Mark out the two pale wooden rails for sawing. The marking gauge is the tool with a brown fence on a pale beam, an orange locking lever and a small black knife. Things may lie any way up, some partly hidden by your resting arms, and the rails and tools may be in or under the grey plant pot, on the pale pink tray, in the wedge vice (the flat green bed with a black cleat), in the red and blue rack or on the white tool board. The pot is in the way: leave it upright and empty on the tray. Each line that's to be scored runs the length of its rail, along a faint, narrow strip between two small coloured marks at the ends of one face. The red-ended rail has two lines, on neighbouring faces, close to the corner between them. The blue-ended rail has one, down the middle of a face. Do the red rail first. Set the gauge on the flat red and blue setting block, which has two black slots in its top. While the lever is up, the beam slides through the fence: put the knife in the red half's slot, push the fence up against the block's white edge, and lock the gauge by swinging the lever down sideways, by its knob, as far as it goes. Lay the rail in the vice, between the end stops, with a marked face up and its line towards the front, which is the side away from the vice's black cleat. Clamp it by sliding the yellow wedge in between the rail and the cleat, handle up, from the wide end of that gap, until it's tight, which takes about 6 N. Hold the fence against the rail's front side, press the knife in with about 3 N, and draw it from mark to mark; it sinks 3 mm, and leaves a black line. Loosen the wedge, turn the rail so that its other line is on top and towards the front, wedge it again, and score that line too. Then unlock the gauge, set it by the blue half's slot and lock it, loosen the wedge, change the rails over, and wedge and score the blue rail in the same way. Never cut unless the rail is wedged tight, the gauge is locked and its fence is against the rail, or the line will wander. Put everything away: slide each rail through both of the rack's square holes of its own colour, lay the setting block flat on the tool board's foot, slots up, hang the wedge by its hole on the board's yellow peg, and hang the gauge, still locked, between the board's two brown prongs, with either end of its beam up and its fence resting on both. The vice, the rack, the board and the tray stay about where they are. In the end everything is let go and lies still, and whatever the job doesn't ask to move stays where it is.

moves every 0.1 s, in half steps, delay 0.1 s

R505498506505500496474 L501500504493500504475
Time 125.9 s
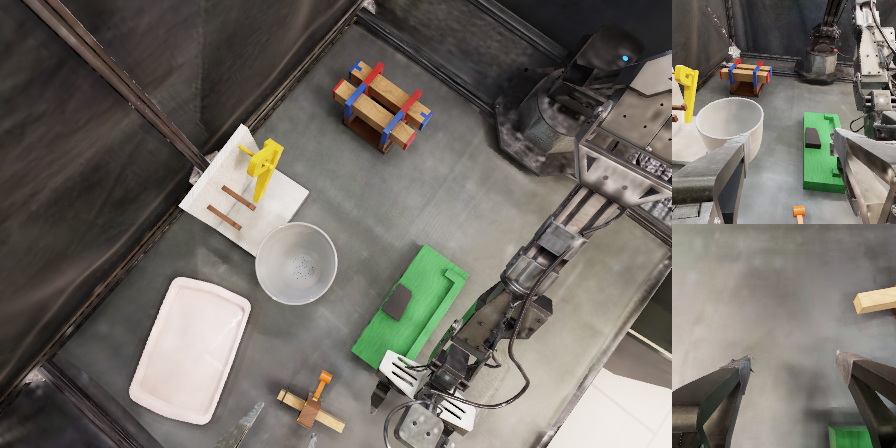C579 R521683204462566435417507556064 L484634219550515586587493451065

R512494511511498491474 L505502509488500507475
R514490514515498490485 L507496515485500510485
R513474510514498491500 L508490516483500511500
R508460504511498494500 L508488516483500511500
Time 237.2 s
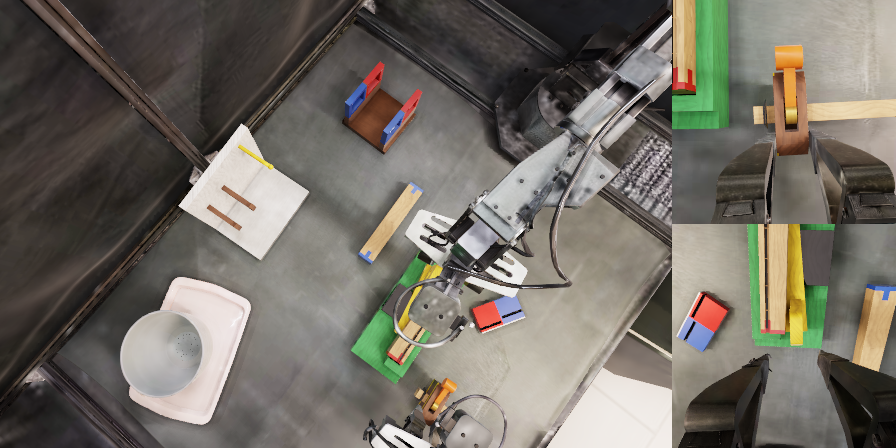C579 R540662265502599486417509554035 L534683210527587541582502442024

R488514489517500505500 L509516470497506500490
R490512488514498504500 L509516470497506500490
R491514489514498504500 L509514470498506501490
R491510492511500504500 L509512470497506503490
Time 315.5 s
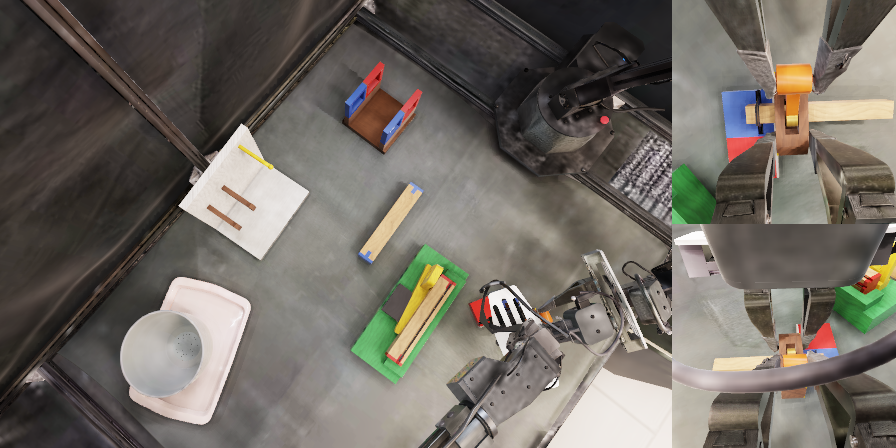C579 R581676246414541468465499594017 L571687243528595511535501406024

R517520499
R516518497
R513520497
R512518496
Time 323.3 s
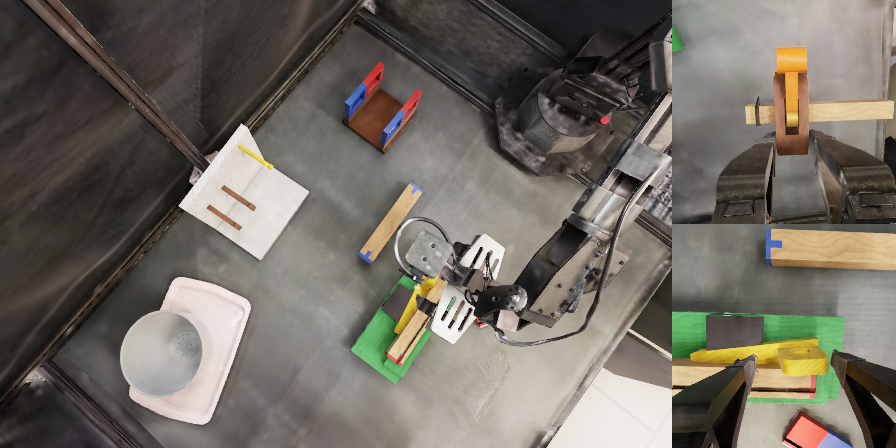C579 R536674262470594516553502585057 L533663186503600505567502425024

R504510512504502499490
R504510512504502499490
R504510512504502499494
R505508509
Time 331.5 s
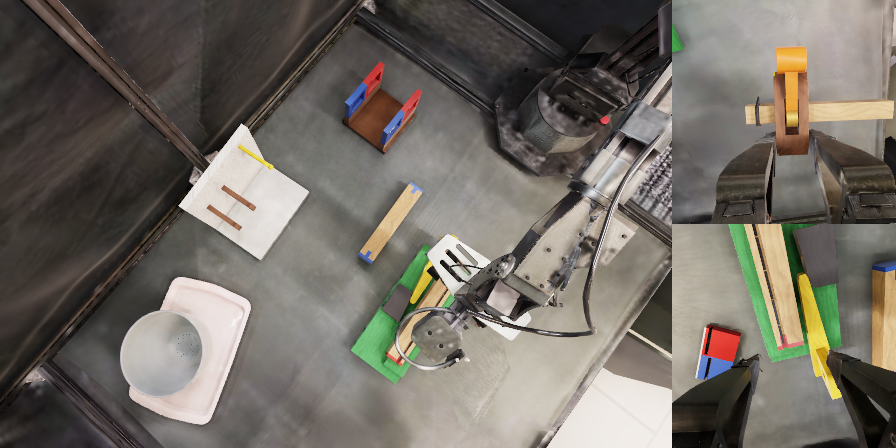C579 R543668259495600500430496572050 L533663186503600505567502425024

R491506489498476494500
R492508491499476493500
R492502494498488494500
R491496495
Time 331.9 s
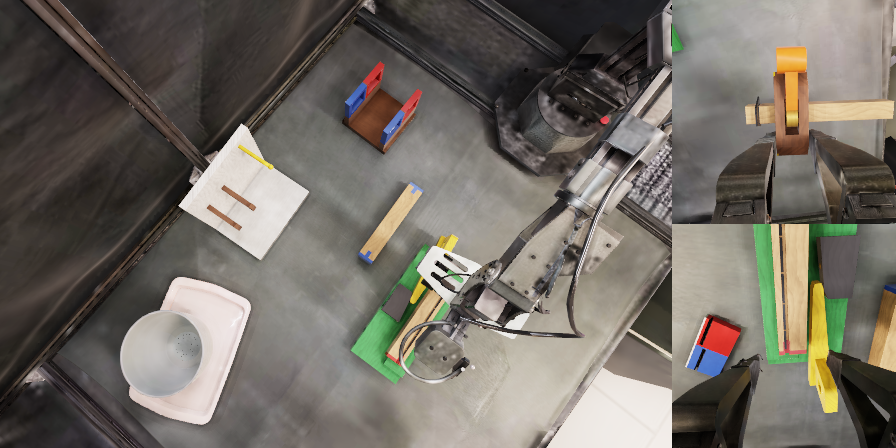C579 R543670258499600501420499560050 L533663186503600505567502425024

R491494495
R492494496
R493494495
R495496497
R493496498
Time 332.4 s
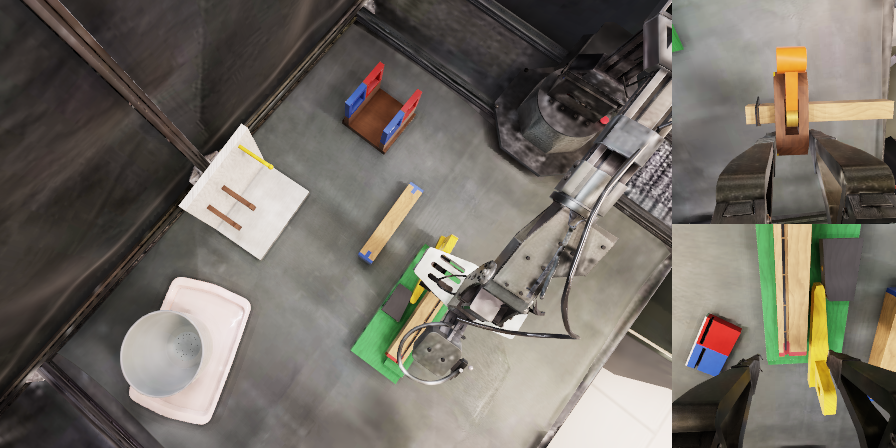C579 R543670257500600501419500559050 L533663186503600505567502425024

R496496498
R497496497
hold
hold
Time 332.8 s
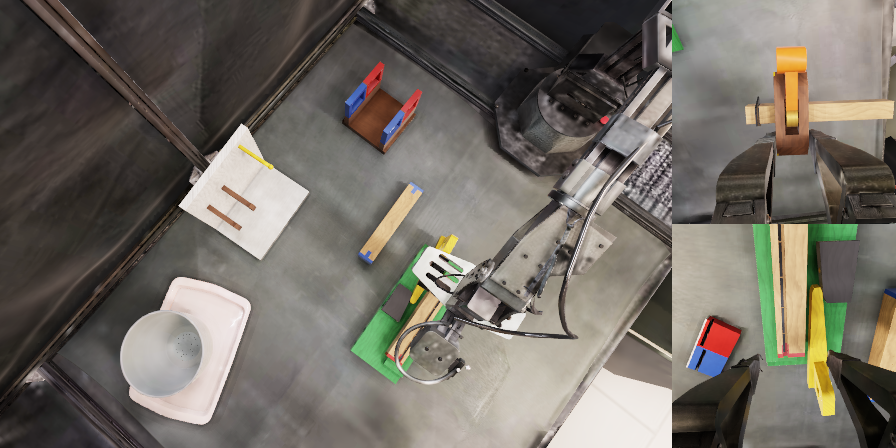C579 R542670257500600500420500560050 L533663186503600505567502425024

R499516498
R500530500
R501540502
R505540506
R506536508
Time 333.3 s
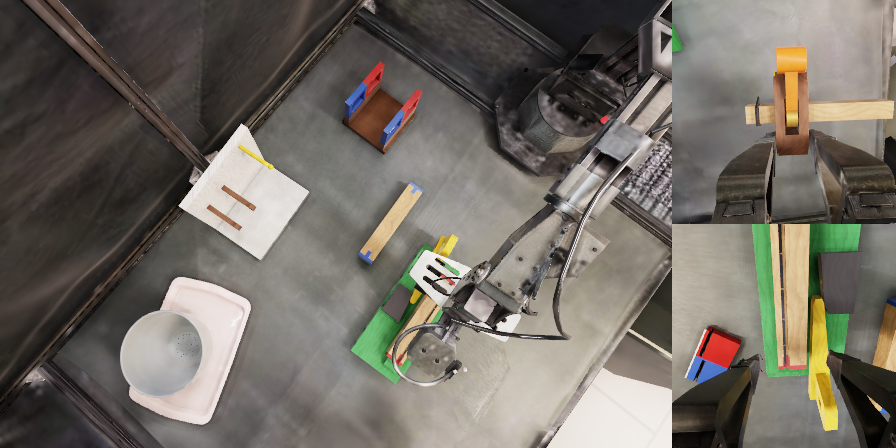C579 R541672256499600498420500560050 L533663186503600505567502425024

R508532509
R508530509
R508530509
R507530512
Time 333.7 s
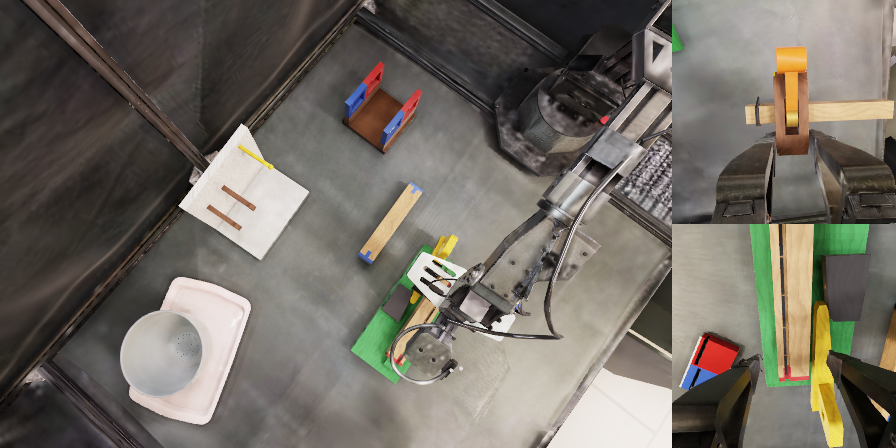C579 R541676255499600498420500560050 L533663186503600505567502425024

R506528511
R508524509
R509518511
R506514511
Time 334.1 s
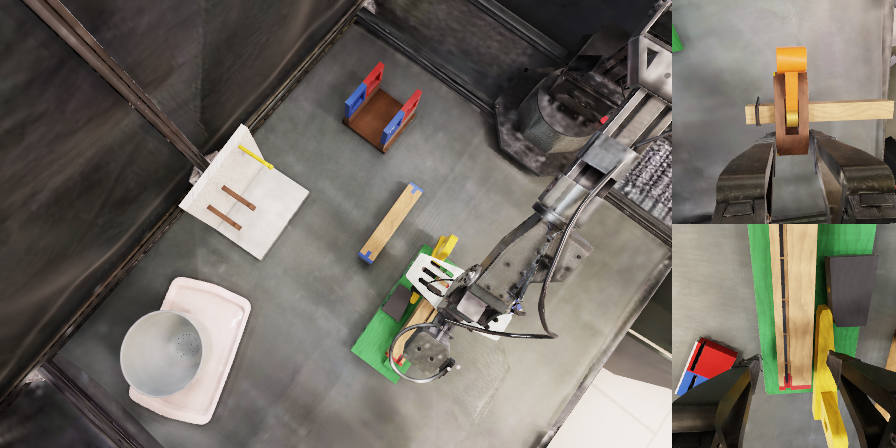C579 R541679255499600498420500560050 L533663186503600505567502425024

R508512509503500497487
R507512512504500499487
R506510511504500499492
R506508508
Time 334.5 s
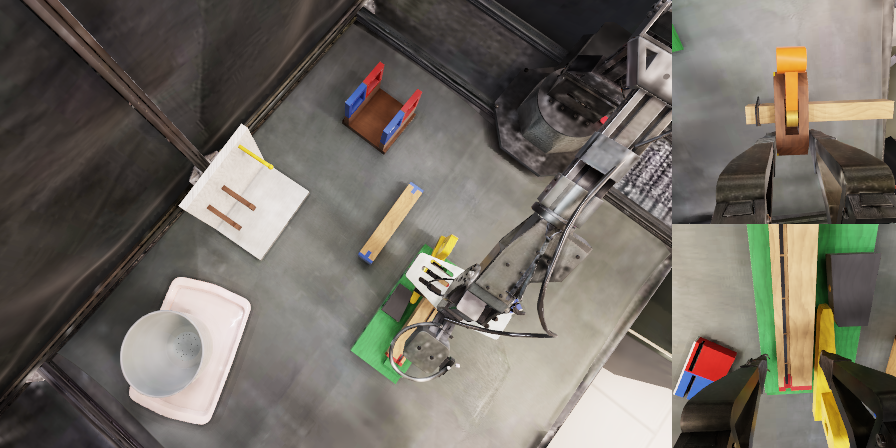C579 R541680256499600498420500560038 L533663186503600505567502425024

R504506505
R504504505
R501500502500500500462
R502500499500500500462
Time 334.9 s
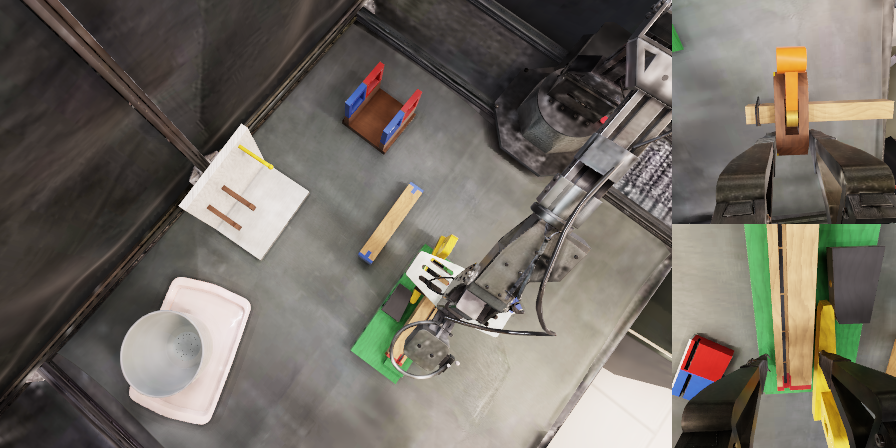C579 R542680257500600500420500560033 L533663186503600505567502425024

R502500499500500500473
R502500499500500500473
R500500500500500500473
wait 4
R502468499
R500436500
R497408497
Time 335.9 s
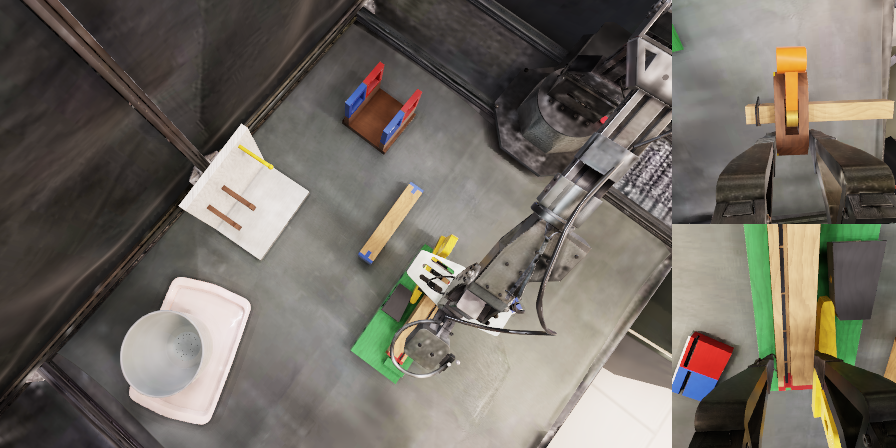C579 R542679258500600501420500560028 L533663186503600505567502425024

R496396495
R495394494494506502490
R496394495494512505490
R502412506494526505490
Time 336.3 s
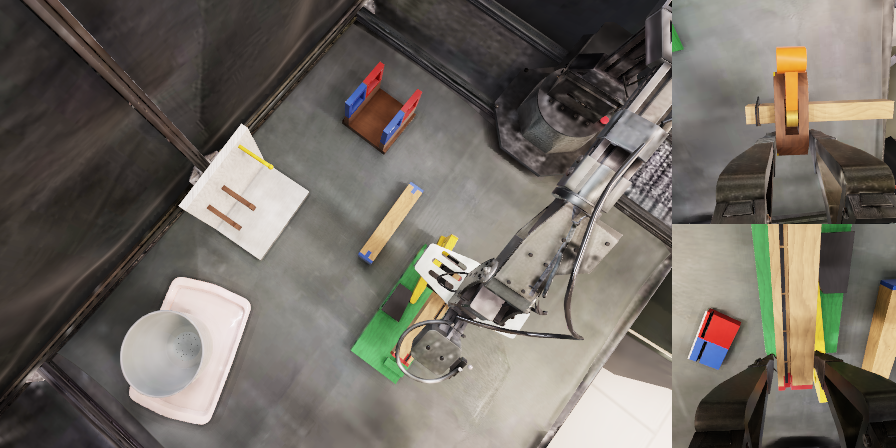C579 R543665258501600502421500561028 L533663186503600505567502425024

R508428516495536504490
R514448527495542504490
R516460536495542504490
R521474545497542503490
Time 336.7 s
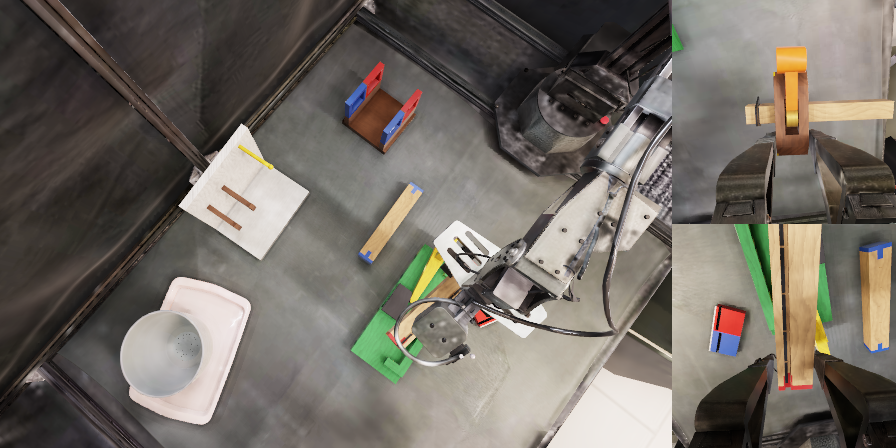C579 R545655262500600501437500578028 L533663186503600505567502425024

R523484553498544501490
R524492558498544501490
R524498561498544501490
R524504561498544501490
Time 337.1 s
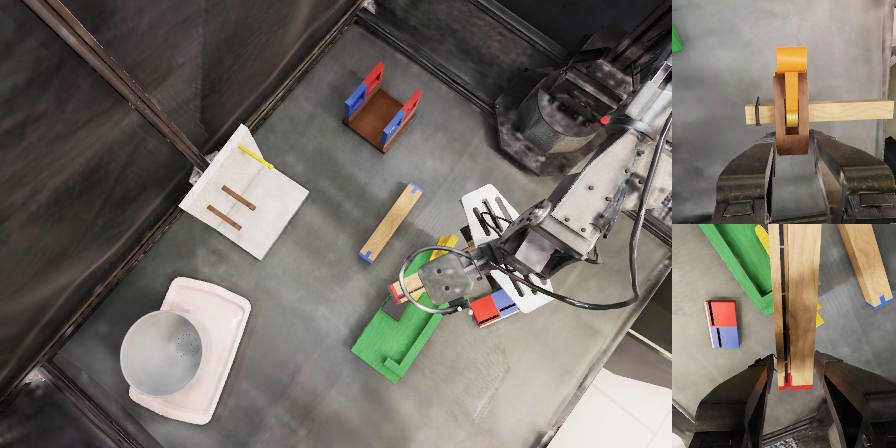C579 R550653271500600500461500592028 L533663186503600505567502425024

R523508563498544501490
R523514563498544501490
R523518563498544501490
R522526565498544501490
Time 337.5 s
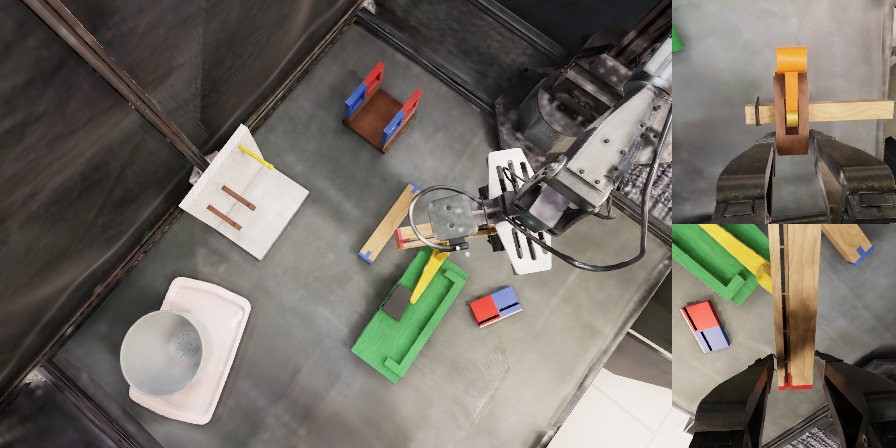C579 R555655282499600500488500599028 L533663186503600505567502425024

R520532566500544500490
R519538564500544500490
R519542564500546500490
R516546564500546500490
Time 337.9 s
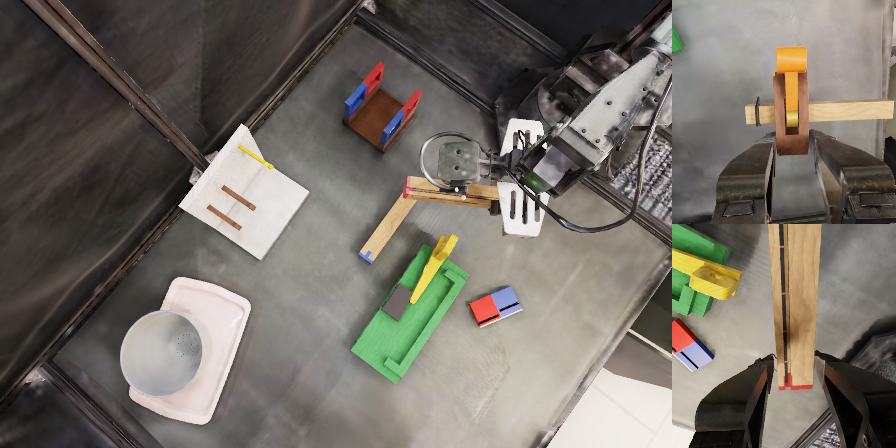C579 R560660293499600499516501599028 L533663186503600505567502425024

R512548562500542500490
R506534542502528499490
R504532536502526499490
R502532534502524499490
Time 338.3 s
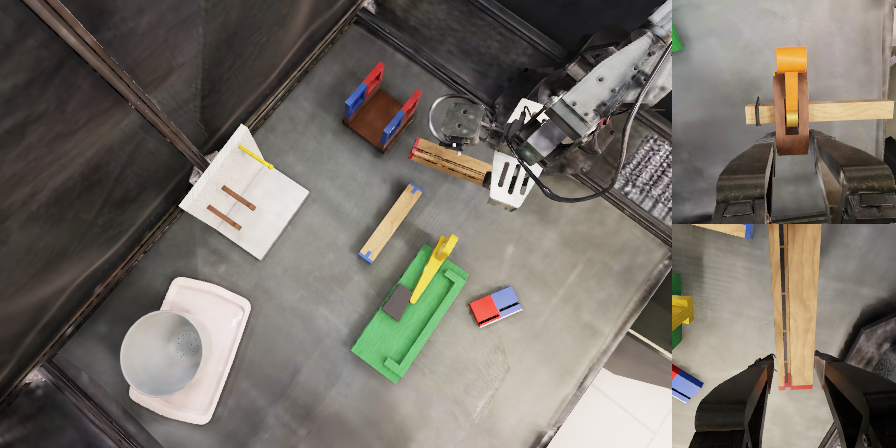C579 R562667302498600499539501592028 L533663186503600505567502425024

R499532537502526499490
R499524527502520499490
R496520524502516499490
R495516519502514499490
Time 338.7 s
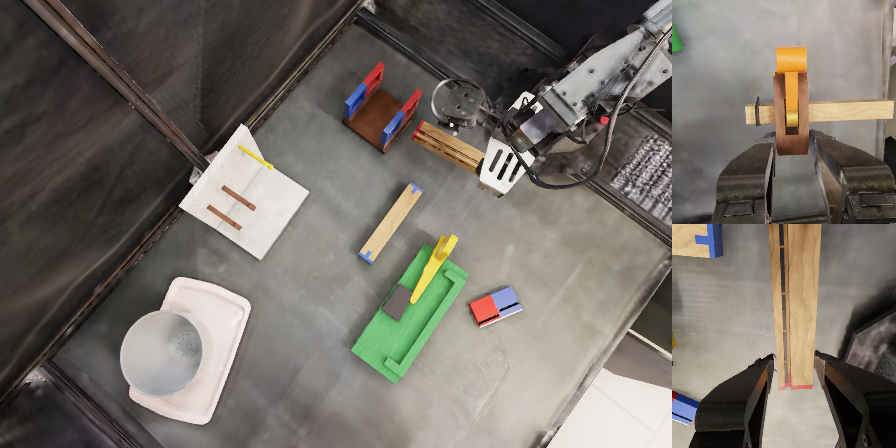C579 R562671307498600499551501586028 L533663186503600505567502425024

R494514518502514499490
R493514516502514499490
R493514516502512499490
R493516516502512496490
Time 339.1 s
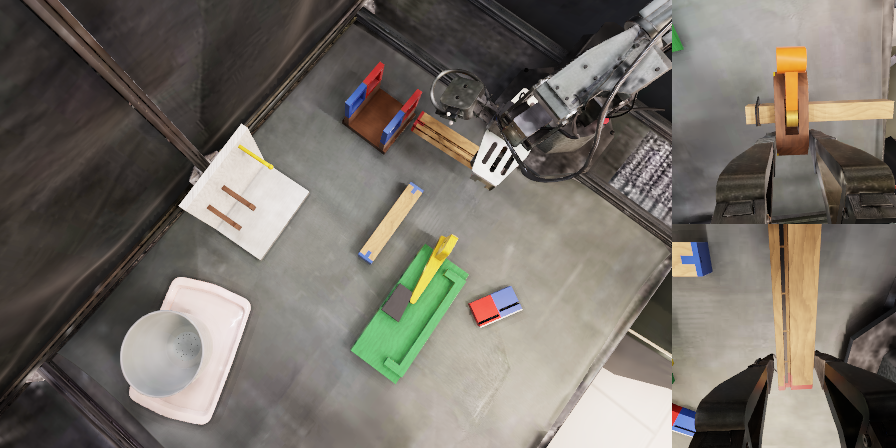C579 R561673310498600499558502582028 L533663186503600505567502425024

R494516515502512496490
R497512513502510496490
R498508507
R501506504
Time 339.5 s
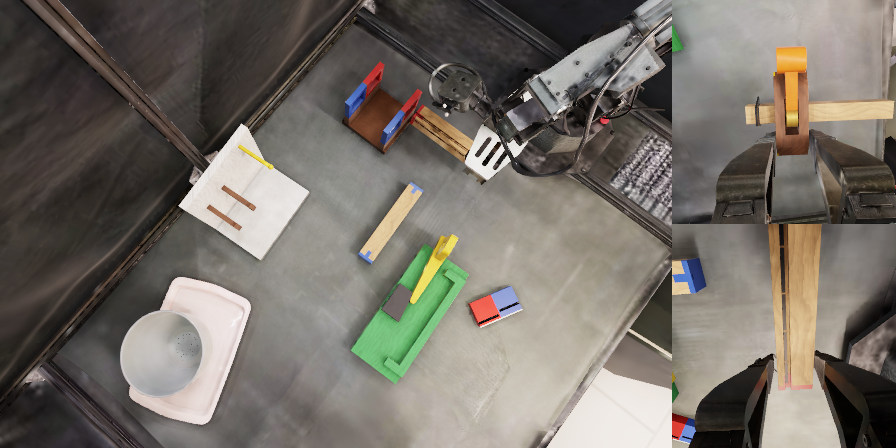C579 R560674311498600499562502578028 L533663186503600505567502425024

R501506504
R501506504
R501506504
R500504503
hold
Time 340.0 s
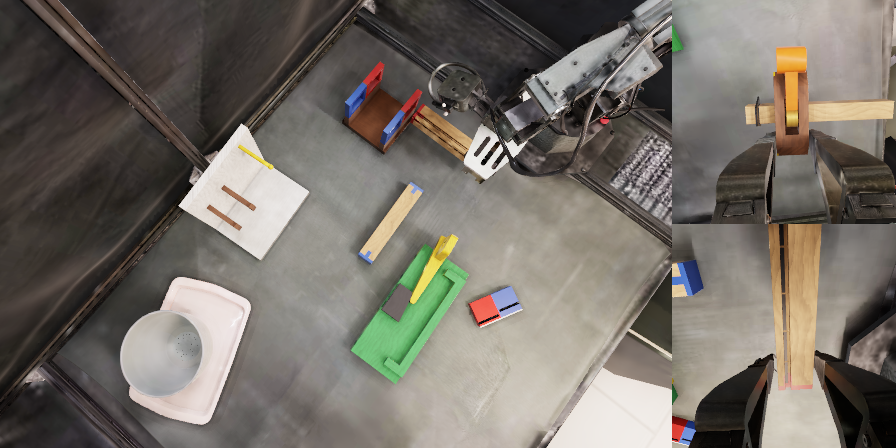C579 R560675312499600499563501577028 L533663186503600505567502425024

hold
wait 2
R498500501
R495500504
R495500504
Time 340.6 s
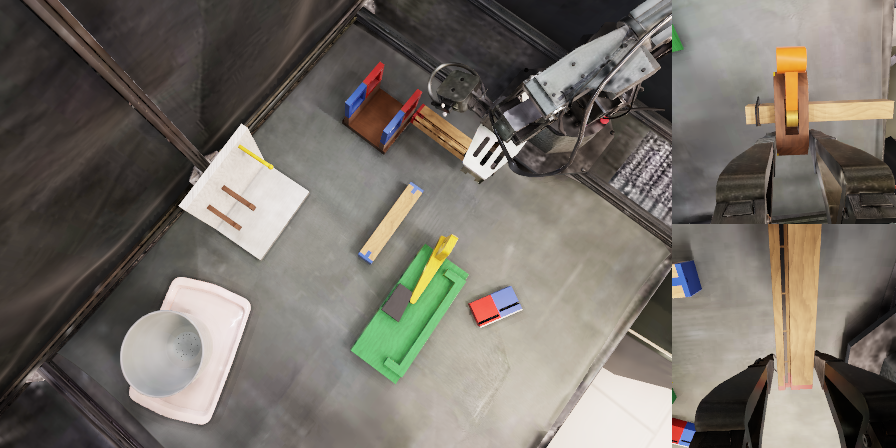C579 R560675312499600500564501577028 L533663186503600505567502425024

R494500502
R491498505
R486498509
R484496508
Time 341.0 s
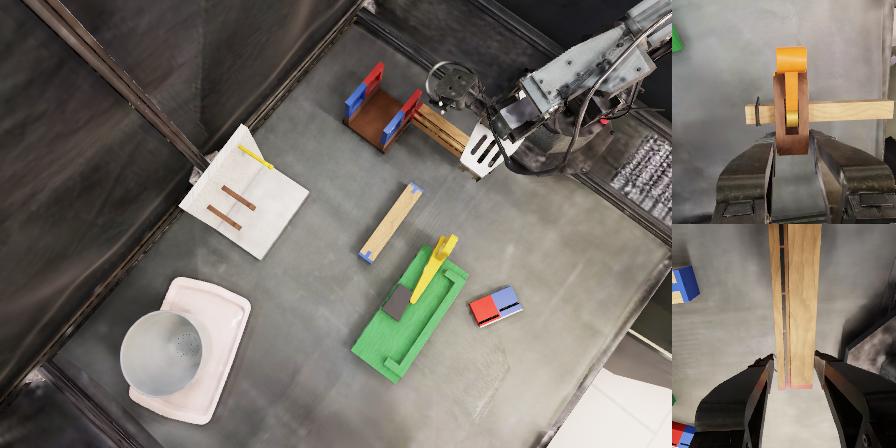C579 R560675313500600500564500577028 L533663186503600505567502425024

R484496505
R481494505
R478492505
R475492507
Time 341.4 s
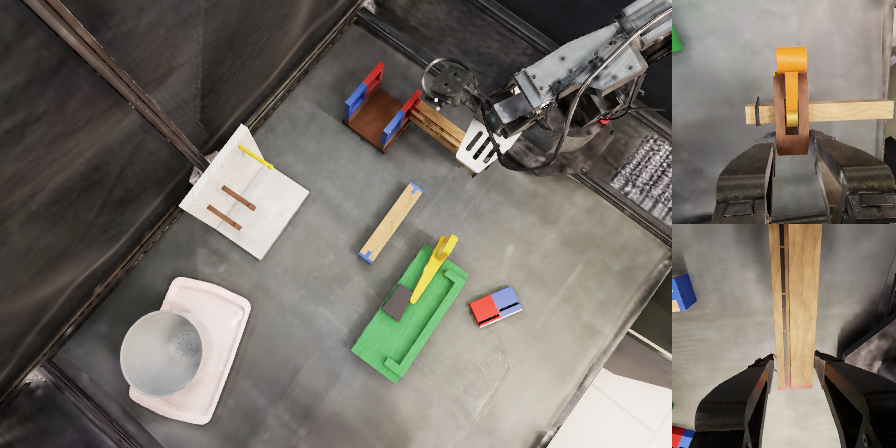C579 R559676315501600500564499577028 L533663186503600505567502425024

R500500500500500500490
R500500500
hold
hold
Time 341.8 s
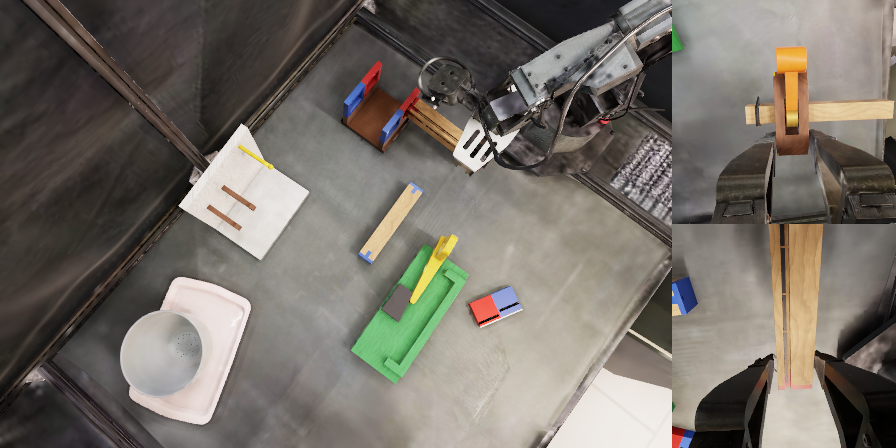C579 R558676315502600499564499577028 L533663186503600505567502425024

R500496497500496500514
R502494496498494501506
R502492496498494501500
R501490494498492501500
R501494494498494501500
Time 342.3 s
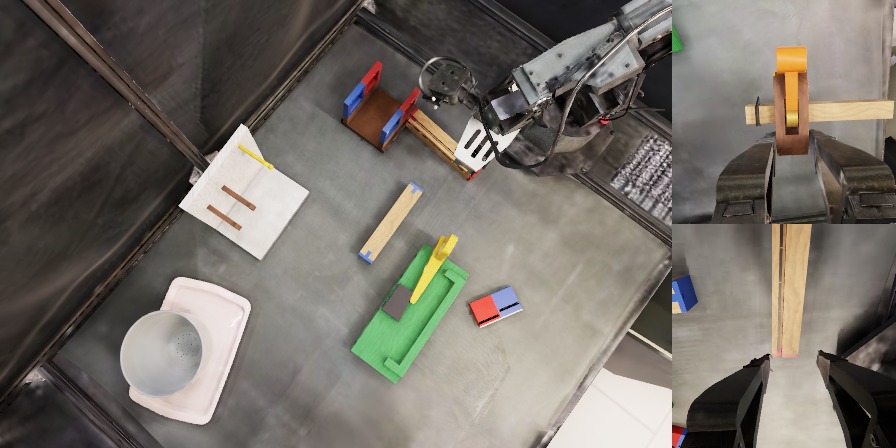C579 R559675315502600499563499578034 L533663186503600505567502425024

R501494494
R499494496
R499496496
R499496496
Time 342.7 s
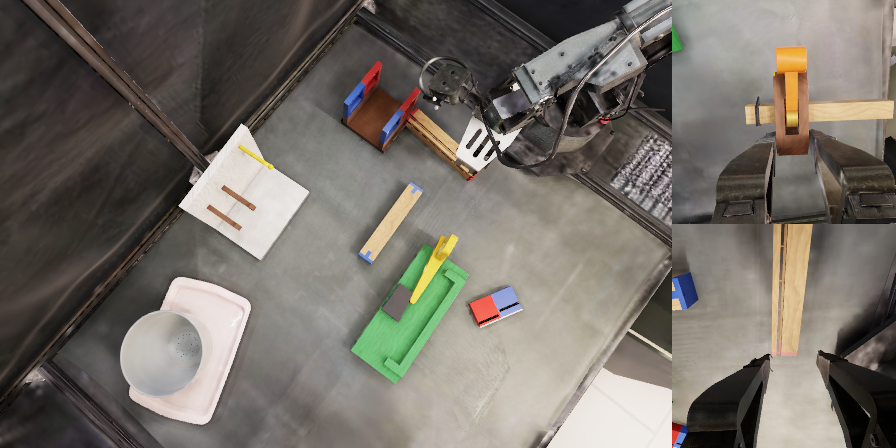C579 R559675315501600499561500579034 L533663186503600505567502425024

R499496496
R499496496
R497498497
R497498497
R497498497
R496498498
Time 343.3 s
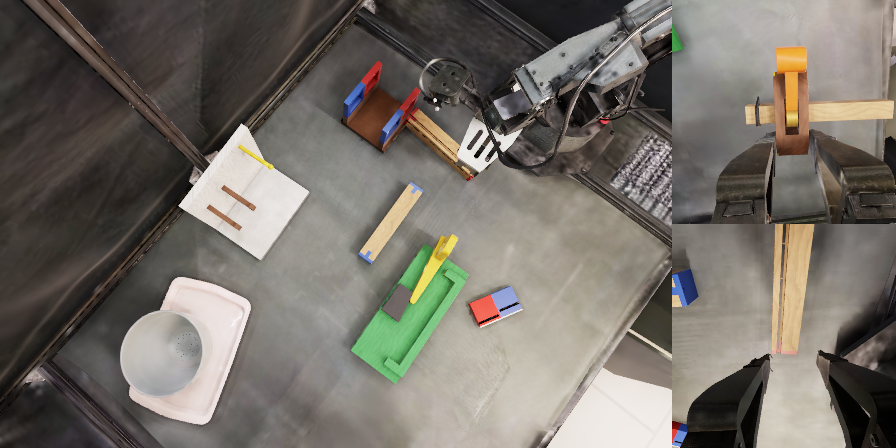C579 R559675315502600499561500580034 L533663186503600505567502425024

hold
hold
hold
hold
R503518495506510508514
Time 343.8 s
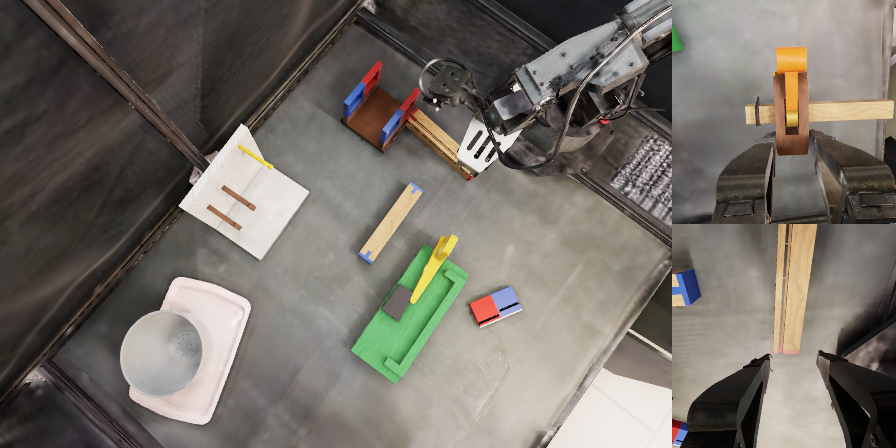C579 R559675314501600499561500580034 L533663186503600505567502425024

R507538489514518517514
R511534491513512513509
R510538500509502505500
R508540509507502502500
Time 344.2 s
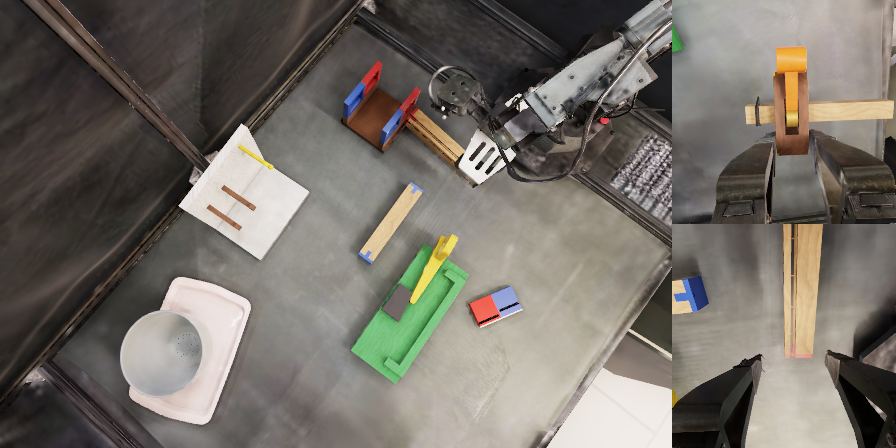C579 R558678312493600503566502575047 L533663186503600505567502425024

R509542508506504501500
R511530507
R510526510
R510526512
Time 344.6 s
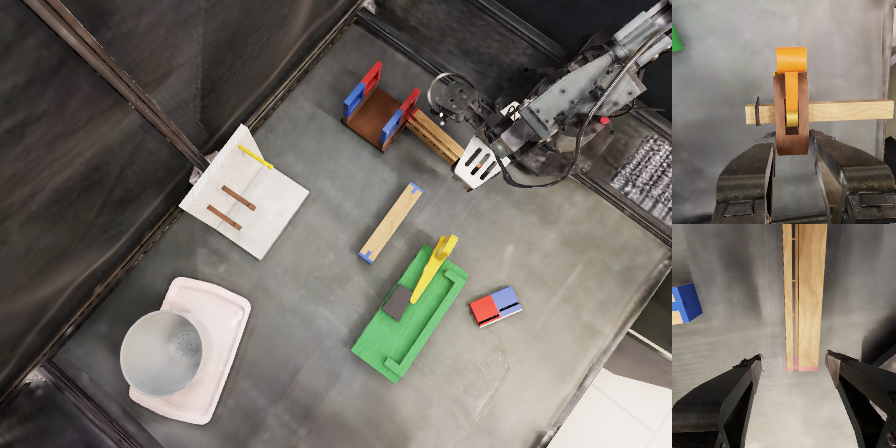C579 R558683312491599505567502574048 L533663186503600505567502425024

R509526511
R510526510
R512526511
R510526512
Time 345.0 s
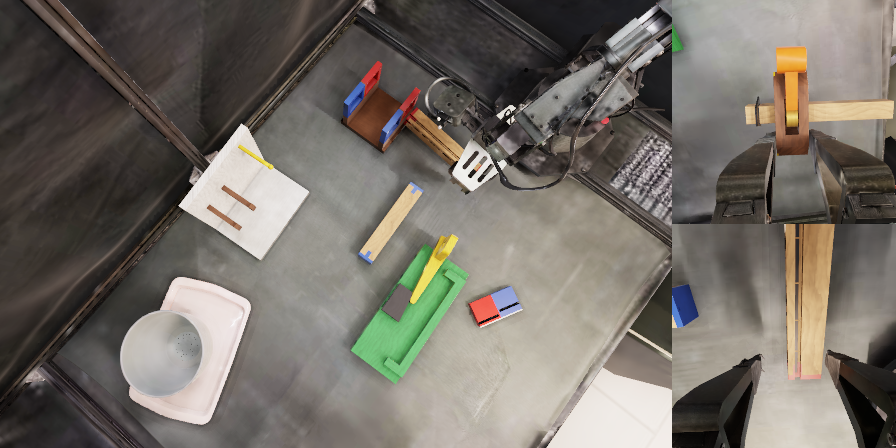C579 R557686311491599505567502574048 L533663186503600505567502425024

R510518512
R510512512
R512510511
R512510511503502497489
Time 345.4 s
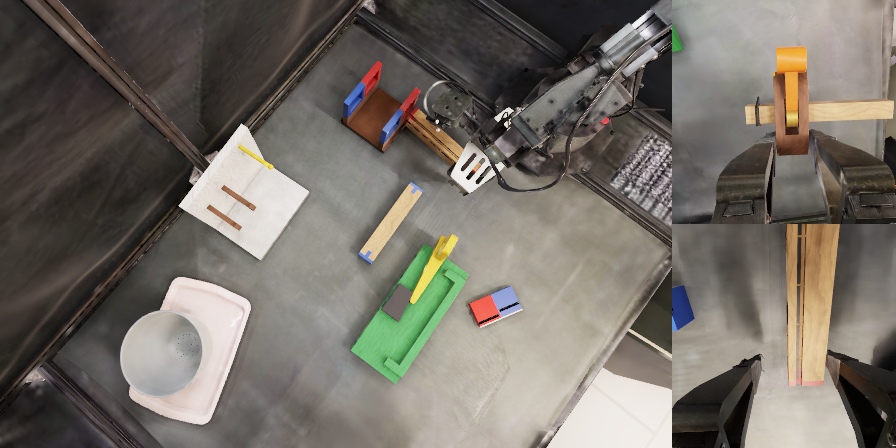C579 R557688311491599505567502575048 L533663186503600505567502425024

R513508513503502497489
R512508511503502497494
R508504509
R505502506
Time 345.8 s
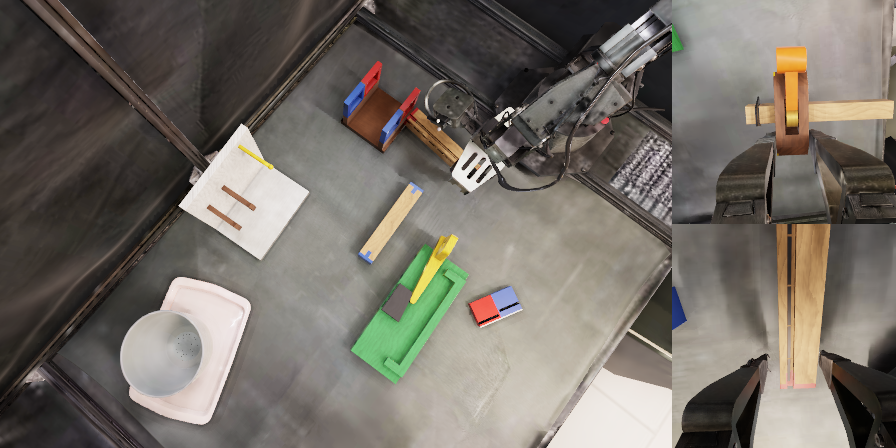C579 R558689312492599506567501574038 L533663186503600505567502425024

R503502503
R501500502500502500463
R501500502500502500463
R500500500500500500473
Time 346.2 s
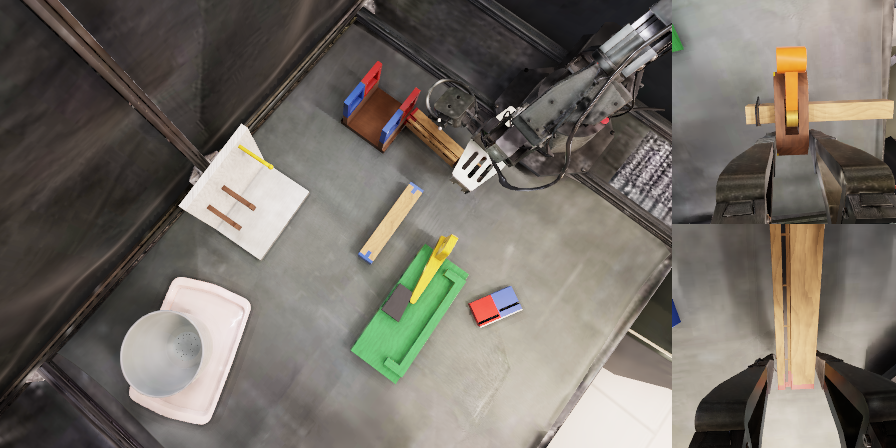C579 R559689313492599506567500574028 L533663186503600505567502425024

R500500500500500500473
R498500501500500500473
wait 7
R506484495
R511468491
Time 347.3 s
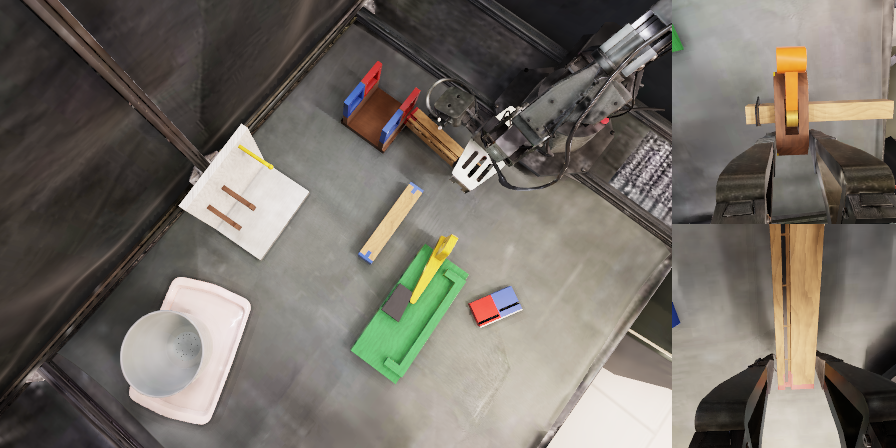C579 R559689313492599507568500574028 L533663186503600505567502425024

R514446489495492494490
R512432483488484489490
R504438489487486490490
R495448497489490493490
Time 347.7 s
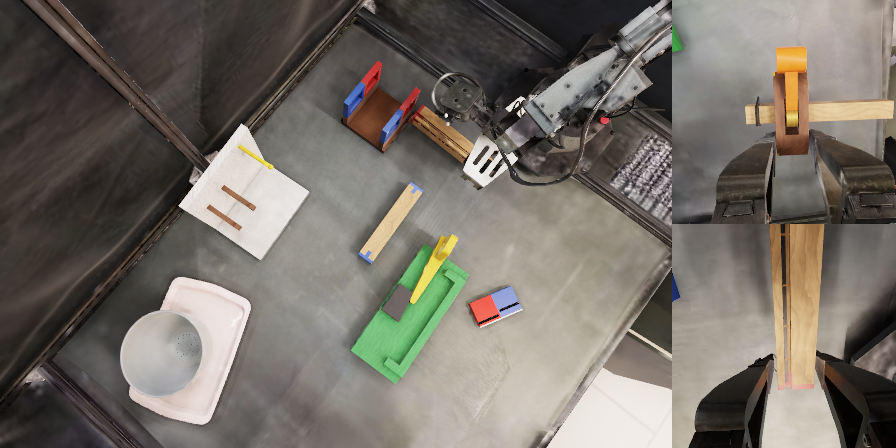C579 R562681313498600504563498577028 L533663186503600505567502425024

R486468499493496498490
R482480500
R482488500
R485490497
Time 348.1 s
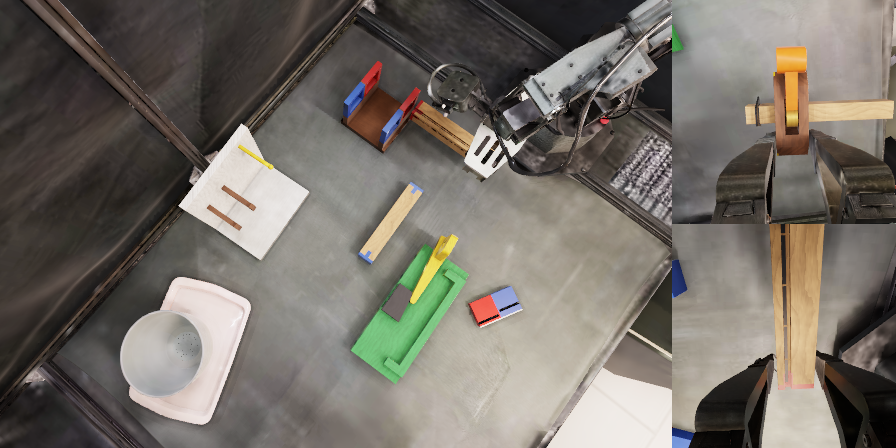C579 R562677314501600501561499579028 L533663186503600505567502425024

R488492495
R491494492
R491494492
R491492492
R491492492
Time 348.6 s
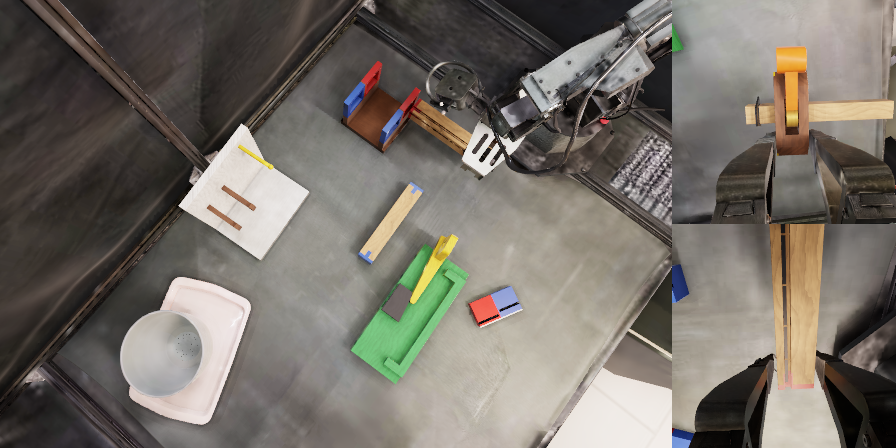C579 R561677314500600501561499579028 L533663186503600505567502425024

R495494494
R496498495
R497498497
hold
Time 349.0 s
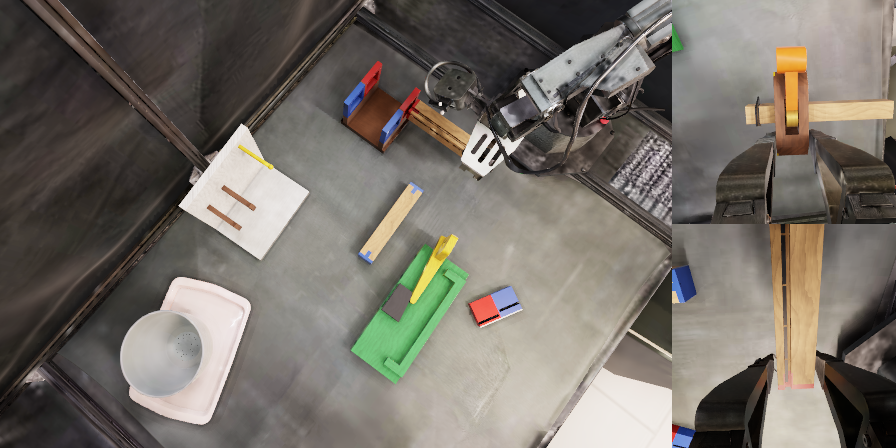C579 R560676314500600500561500579028 L533663186503600505567502425024

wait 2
R499498498
R499498498501498502490
R497498500
hold
R497498503
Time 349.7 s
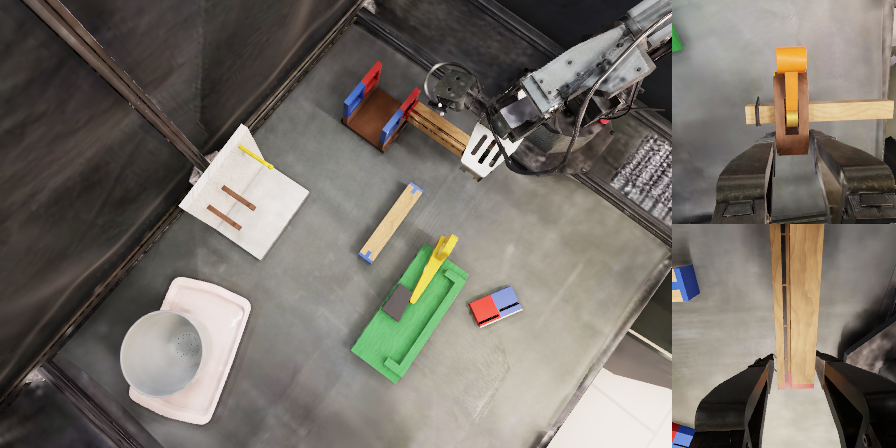C579 R560676313499600500561500579028 L533663186503600505567502425024

R497500505
R492500506
R490500510
R486500511
